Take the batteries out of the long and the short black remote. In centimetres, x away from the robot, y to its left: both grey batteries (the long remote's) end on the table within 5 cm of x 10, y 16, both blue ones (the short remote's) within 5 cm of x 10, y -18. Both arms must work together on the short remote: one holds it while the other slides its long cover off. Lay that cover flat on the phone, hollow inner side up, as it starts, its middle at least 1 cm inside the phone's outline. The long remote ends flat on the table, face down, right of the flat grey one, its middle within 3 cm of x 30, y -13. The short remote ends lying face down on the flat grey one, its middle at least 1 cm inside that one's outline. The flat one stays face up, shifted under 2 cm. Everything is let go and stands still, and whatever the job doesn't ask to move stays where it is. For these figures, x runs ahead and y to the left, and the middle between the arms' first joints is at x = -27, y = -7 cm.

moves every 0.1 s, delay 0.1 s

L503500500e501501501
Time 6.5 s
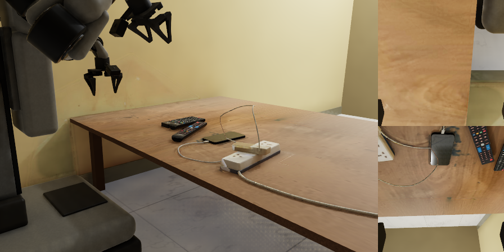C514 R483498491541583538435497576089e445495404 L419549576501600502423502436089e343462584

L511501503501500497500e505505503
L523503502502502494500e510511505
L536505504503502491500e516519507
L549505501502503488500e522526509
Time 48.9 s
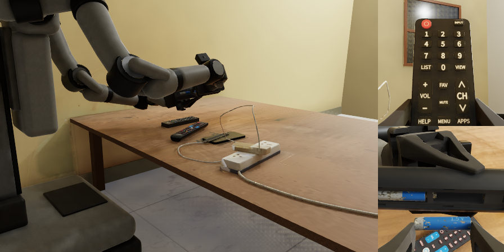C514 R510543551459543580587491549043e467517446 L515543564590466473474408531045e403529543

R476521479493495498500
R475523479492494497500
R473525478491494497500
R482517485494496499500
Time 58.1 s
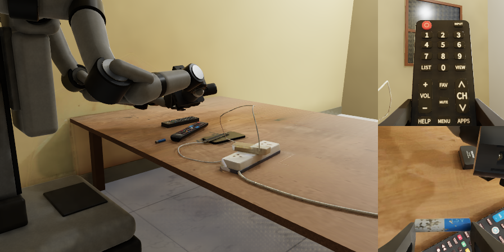C514 R491555538455555570582494557042e460518430 L515543564590466473475408531045e403529543

R484519487494495497500
R479523487492493496500
R474527487491492496500
R484518490494496498500
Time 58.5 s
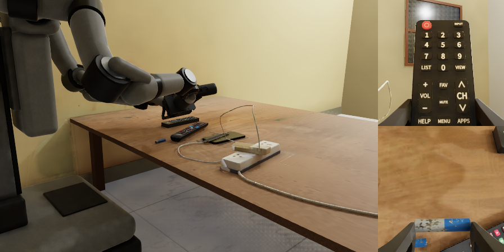C514 R482565534452565559576497565042e459517427 L515543564590466473475408531045e403529543

R489516492496497498500
R490518492496497498500
R489520492496497498500
R492516494497497499500
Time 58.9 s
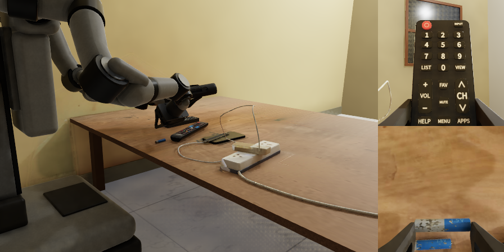C514 R478571532451568554574499568042e458517427 L515543564590466473475408531045e403529543

R497513496
R500512497
R501510498
R499508499
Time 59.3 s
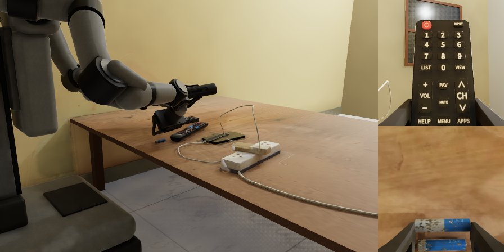C514 R476576530450570552572500569042e457518427 L515543564590466473475408531045e403529543

R500507499
R501506499
R501506499499500499500
R501507498
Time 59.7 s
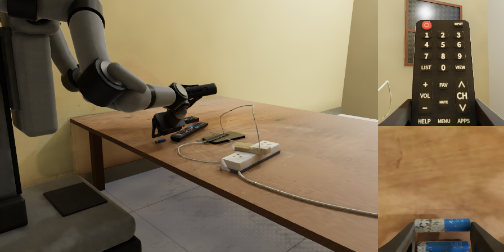C514 R475579530450570551572500570042e457520428 L515543564590466472475408531045e403529543

R501505499e495506501
R503503499e496505500
hold
R500501497
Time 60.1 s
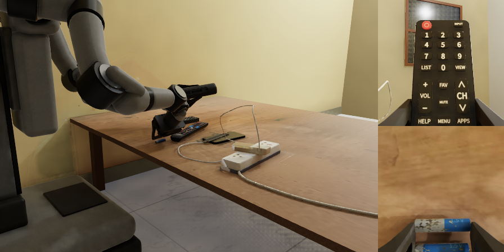C514 R475580531451570551572500569042e456521428 L515543564590466473475408531045e403529543

R500501497
R500501497
R501500498
hold
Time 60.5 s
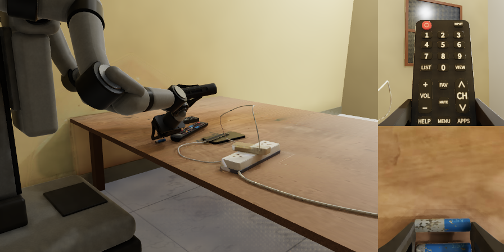C514 R475580531451570551572500569042e456521428 L515543564590466472475408531045e403529543

hold
hold
R500500500500500500514 L501499502499499500490
R500499500500500500509 L502498505498499501490
R504485498501499499523 L503498506497499501490
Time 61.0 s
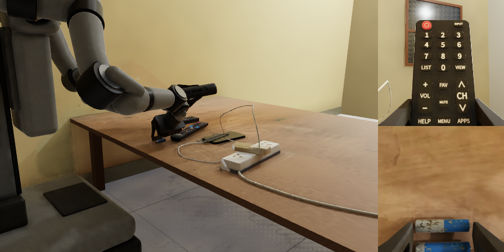C514 R475580531451570551572500569052e456520428 L515544565591467473476408531045e403529543

R509472496502499497517 L503494506497499500490
R509470496502499497511 L504491504497499499490
R510475501505497493500 L503490507496499498490
R511477506507495489500 L503490508496499498490
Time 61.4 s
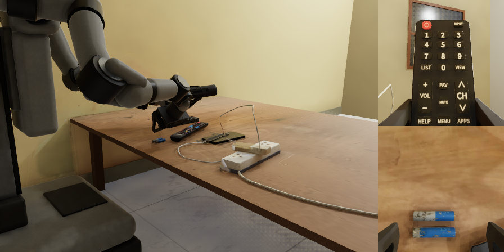C514 R479571529453571553571494570068e457517425 L515544566591469474478408532045e404528543

R513478511510494485500 L504489509496499499490
R515480513511494483500 L504488509496498499490
R516481513511494483500 L504489508495498498490
R515479515512494483500 L504489508495499498490
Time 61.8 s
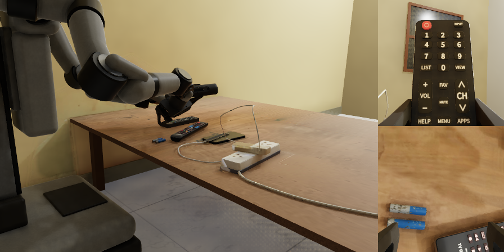C514 R484564532462572558561473574068e458516425 L516543569592469476478409535045e406526545

R516478516512494483500 L503490509496499499490
R517478515512495484500 L503488509496499498490
R517478516512495484500 L503490506496499498490
R518480516512495484500 L502491505497499498490
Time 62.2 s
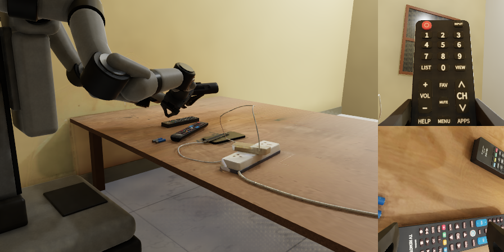C514 R490555538474570567543446573068e459516427 L517542571592468478478410539045e407524546

R516481517512494484500e501509512 L502491505498499498490
R516480518512494484500e501509514 L502492504498499498490
R515480519512495484500 L501493503498499498490
R515480520512495484500 L501494504498499498490
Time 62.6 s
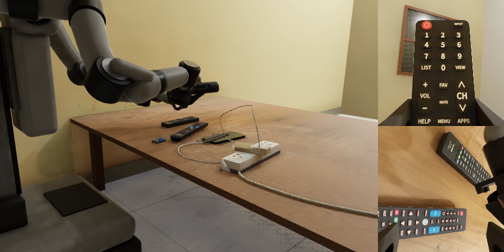C514 R496548544483564575521428566068e460518431 L517541572592468479478411539045e408523547

R514480520513494484500 L501494503497499499490
R514480519513494484500 L501493504498499498490
R512480520512494484500 L500496502
R512480520512494484500 L500498501
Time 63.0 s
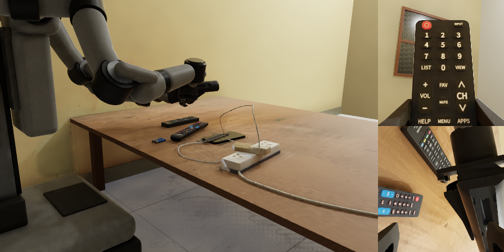C514 R502542551490554583497416554068e462520437 L518539573592466480476412541045e408523547

R511482520511494486500
R509485520510495488500
R504492520507497493500
R499497521505498497500
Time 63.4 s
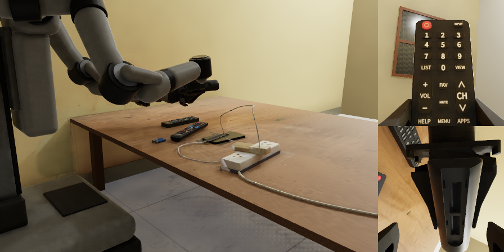C514 R506537557493546588480413544068e463521444 L518539573592466480476412541045e408523547

R497503519502498499500
R497503516
R498501514e498505513
R498499509e497505509
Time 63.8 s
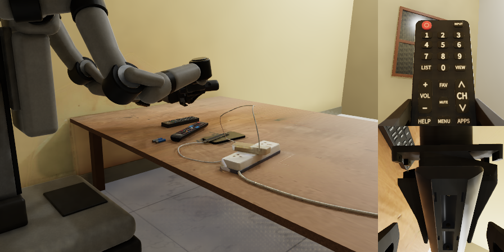C514 R505539563493545589478412543068e464522449 L518539573592466480476412541045e408523547

R498500507
R499502506
R499503507
R498501507
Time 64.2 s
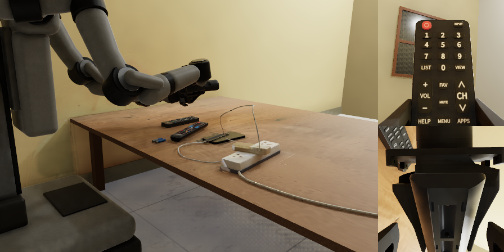C514 R505540565493545589478412542068e463524452 L518539573592466480476412541045e408523547

R497499508
R498500507
R499500507
R499499505502500500495
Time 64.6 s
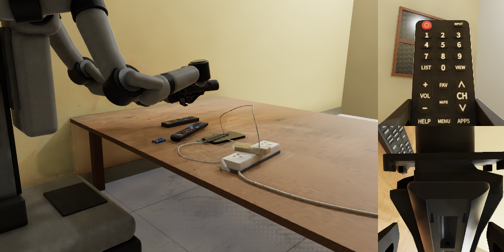C514 R505541567492545589478412543068e463524454 L518539573592466480476412541045e408523547

R499498504502500500495
R499498503501500500460
R499498502501500500460
R499499502501500500460
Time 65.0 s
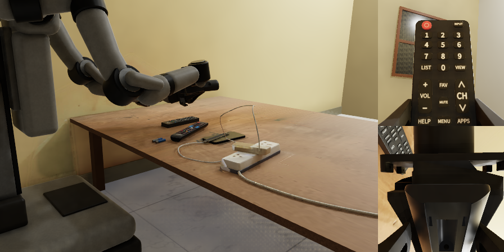C514 R504541568492544589478412541044e463524454 L518539573592466480476412541045e408523547

R499499502501500500460
R500499501500500500460
R500499501500500500460
hold
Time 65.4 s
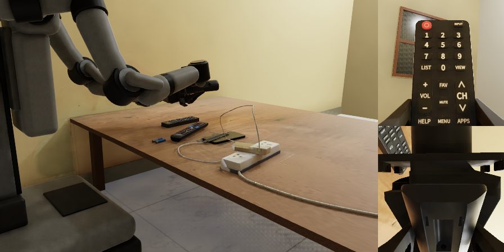C514 R504541568492544590478412541044e463524455 L518540573592466480476412541045e408523547

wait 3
L500500500500500500520
L500500500500500500520
L500500500500500500519
hold
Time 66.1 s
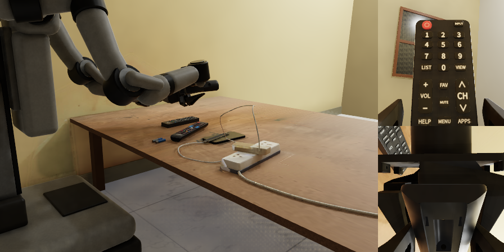C514 R504541568492544590478412541044e463524455 L518539573592466480476412541063e408523547

hold
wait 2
R501499498 L487505506501500500500
R502498495 L474510512502500500500
R502497495 L469515513503500501500
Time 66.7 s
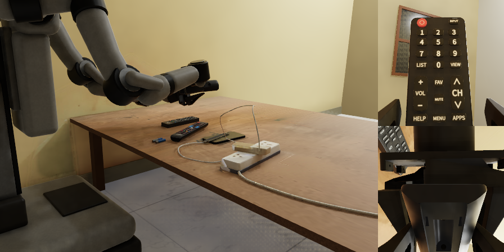C514 R504540568492544590478412541044e463524454 L514538575591465479475412539063e406525546

R504496493 L466515508507501501500
R504497492 L463505503512503499500
R503498494 L474502502509502499500
R500501497497499498490 L474501497510502499500
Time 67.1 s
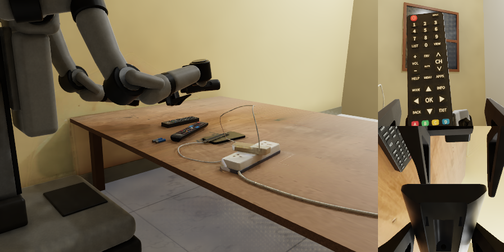C514 R506540566492543590479411541044e464523454 L503540579591466475474408530063e399531546

R497503500495499497490 L469496493515503498500
R498502500496499497490 L474499497512502499500
R493506506493497494490 L474504496512502501500e469511507
R491513511489497491490 L469501494516503500500e462511510
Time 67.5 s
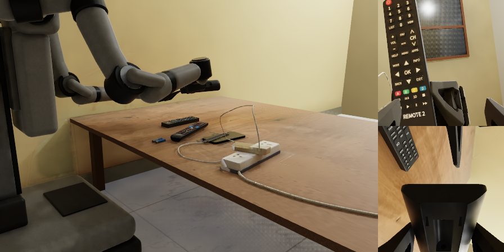C514 R505541566493549587475415546044e464522454 L493537577588467467471406516063e390536545

R493509509491498493490 L474499500512501499500
R494508510492498494490 L474500502512501500500
R491513513488497491490 L470499497516502499500
R492508513491497493490 L476501498514502500500
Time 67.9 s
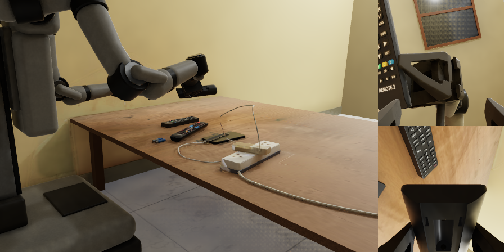C514 R501547570496564577463428558044e466520457 L480531576585469457465406498063e377539548

R494509512491498493490 L476508498515502502500e467500512
R495515511487498491490 L471506497518502502500e460499513
R493511510491498493490 L476507499515501502500
R492509513492497493490 L478508501515500502500
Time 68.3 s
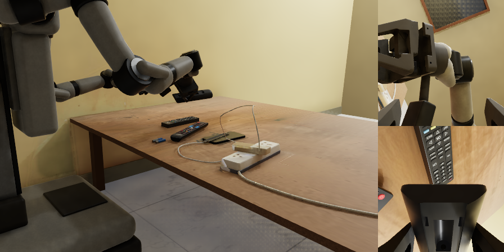C514 R498551574499573568455439565044e468518462 L472529574582475449462409485063e366538552

R494515513487497490490 L474508502519501501500
R489518517484496489490 L475511506522502500500
R486514520486496490490 L482517515523501500500
R490514518485497489490e496494534 L487520517523502501500
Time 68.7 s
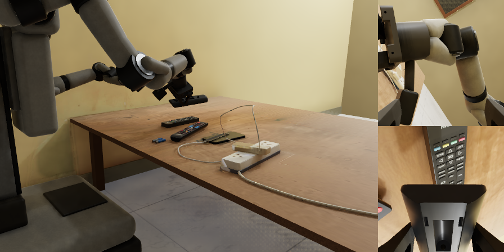C514 R495558580507584554446458573044e468516471 L463529575580483443458416467063e356535557

R489516518485496489490 L490520518523502500500
R487516519485495489490 L493518520524502499500
R487515519485496489490 L492520520523502500500
R490513517488497491490 L491521521523502500500
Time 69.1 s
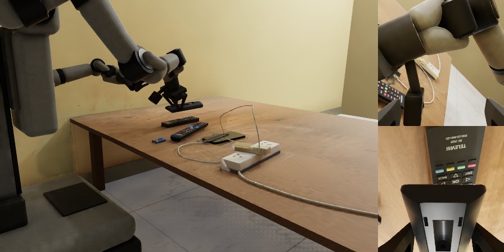C514 R491566586518592535438483576044e466512485 L459532581578496437453430446063e349529564

R491513515491497493490 L491521521523503500500
R496508507495498496490 L494516513515502501500
R497508503498499498490 L495514513514501501500
R499508502 L495515513515501500500
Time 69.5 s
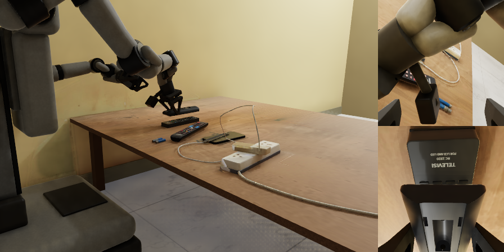C514 R489571590525594525435498576044e463509495 L456536587576507435448447433063e347525569

R498510501499499499490 L494516515516501501500
R497506502 L495513510510501502500
R498505502 L496511508509501502500
R499505502 L496512508510500502500
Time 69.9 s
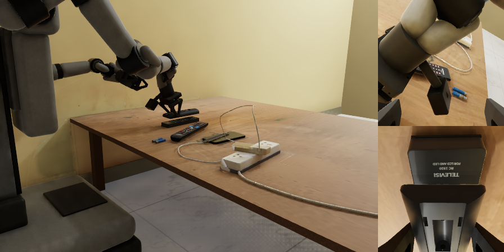C514 R488574590526594524434499575044e463509496 L455538590575513435446455428063e346523570

R500505501 L496512509510500502500
R499505501 L496512508509500502500
R499505501 L496512508509501502500
R498505501 L496512508508501502500
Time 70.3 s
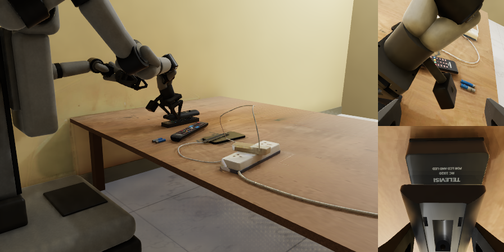C514 R489576590526594524434499575044e462509496 L454540592575518436445463425063e345522570

R498505501 L496511508508500502500
R498504500 L497510506507500502500
R498503500 L497510505506500502500
L497509504504500502500
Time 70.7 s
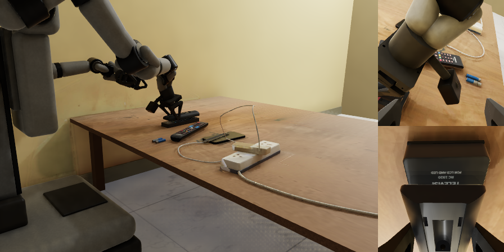C514 R489576590526594524434499575044e462509497 L454540593574520436444467424063e345522571

L497510504504500503500
L497510503504500503500
L498509503504500503500
L499505502
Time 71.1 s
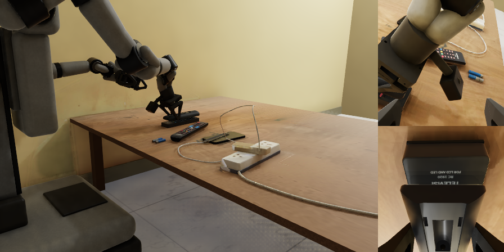C514 R489576590526593524434499575044e462509497 L454542594574523437445467423063e345522571

L499504501
L499502501
hold
hold
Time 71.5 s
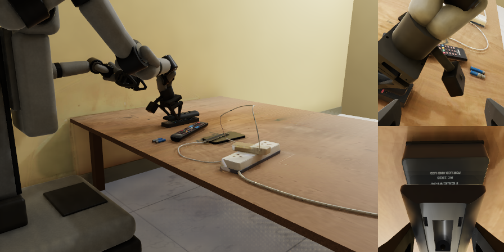C514 R488577590526593524434499575044e462509497 L453543594574524437445468423063e345523570

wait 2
Le506511491
Le513522482
Le518527477
L502501496e520526476
Le524525474
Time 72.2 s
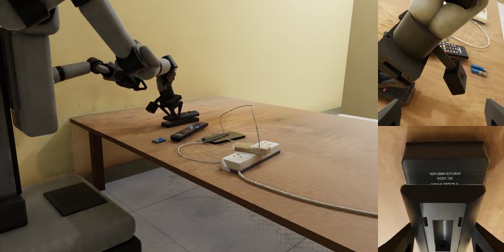C514 R488577590526593524434499575044e462509497 L454543593573525436444468424063e350529565

L499499503e526524473
hold
hold
L497502502
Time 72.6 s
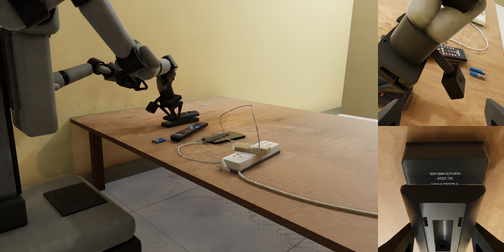C514 R488577590526593524434499575044e462509497 L454543594573524436444469424063e355534560

L498501502
hold
hold
R500502500
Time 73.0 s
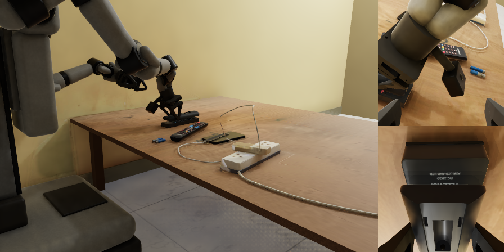C514 R488577590526593524434499575044e462509497 L454543594573524437444468423063e357535559

R500504500
R500503500500500500519
R499502500499500500519
R499500501500500500518
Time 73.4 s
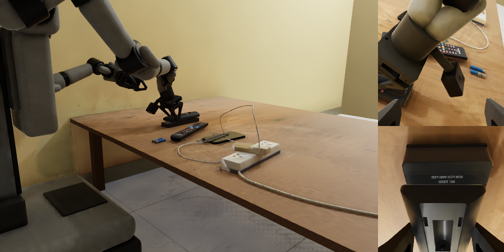C514 R489578590526593524434499575051e462509497 L454543594573524437444468423063e357535558

hold
hold
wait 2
R498481493500499500500
R496463485500498500500
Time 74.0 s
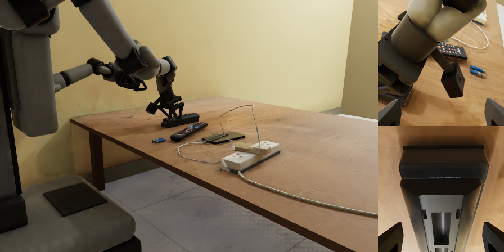C514 R488577590526593524434499575062e462509496 L453543594573525437445468423063e357535558

R502470473499495500500
R511488464498494500500
R513500464498496500500
R513505463498495500500
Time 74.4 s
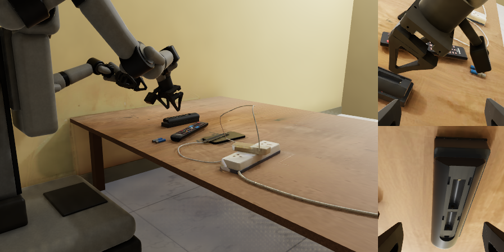C514 R488566582524593527428499570062e467510485 L453543594573525437445468423063e357535558

R510504465499493500500
R511503464500492501500
R510504472499496501500e503504478
R510504472499496500500e502504479
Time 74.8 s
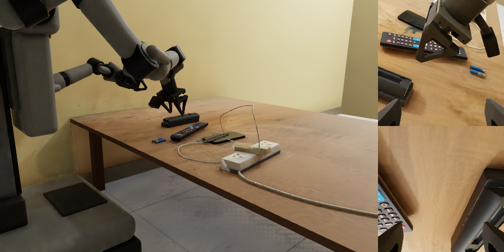C514 R493568567521594527422499563062e471510472 L453543594573525437445468423063e357535558

R509503470500493500500
R511504465499492500500
R512506470498496500500
R508503477499496500500
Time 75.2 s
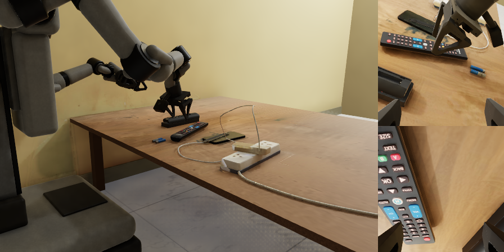C514 R496569558519594528417500556062e472510465 L453543594573525437445468423063e357535558

R506501481500496500500
R506500482500496500500
R507502482
R505501487500498500500
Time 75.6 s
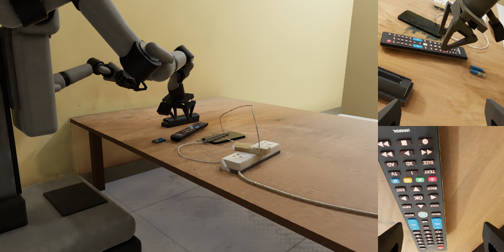C514 R498570550517594529414499552062e473509459 L453543594573525437445468423063e357535558

R504501490500498500500
R504500491
R503500492500498500500
R502500493
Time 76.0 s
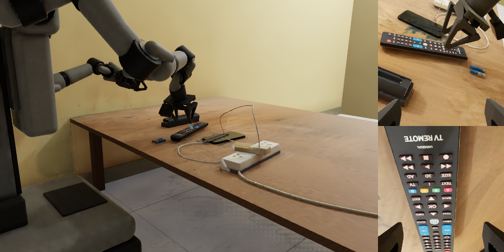C514 R499570547516594530413499550062e473508456 L453543594573525437445468423063e357535558

R503500492
R502500493500499500500e503492494
R503500494e504492495
R503500496
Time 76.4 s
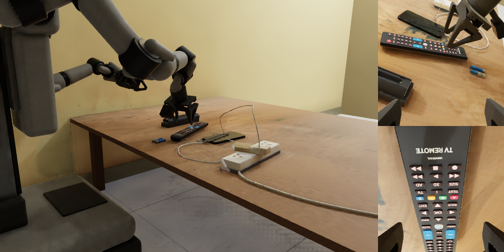C514 R499571545515594530412498548062e474508454 L453543594573525437445468423063e357535558

R504498499
R502498500
R502498500
R502498499
R502499500
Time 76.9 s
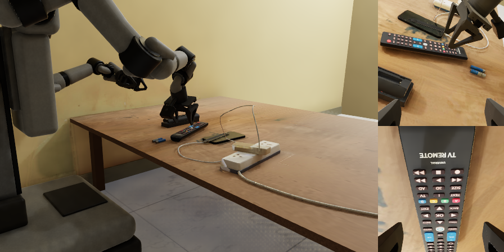C514 R499571544515594530412499548062e474507454 L453543594573525437445468423063e357535558

hold
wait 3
R499507501499500499500
R499515501
R498513501
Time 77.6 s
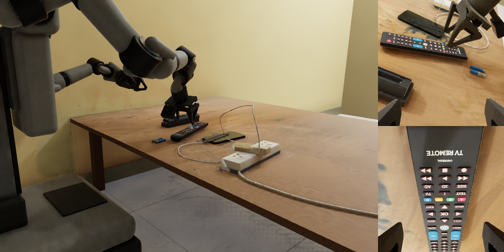C514 R501572545518594530412501548062e474507454 L453543594573525437445468423063e357535558

R497513501
R499513501
R498514500
R497512501
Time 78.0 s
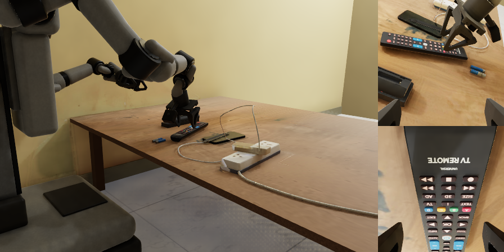C514 R501575545518594530412501548062e473508455 L453543594573525437445468423063e357535558

R498510501
R499509501
R498508500
R498509500
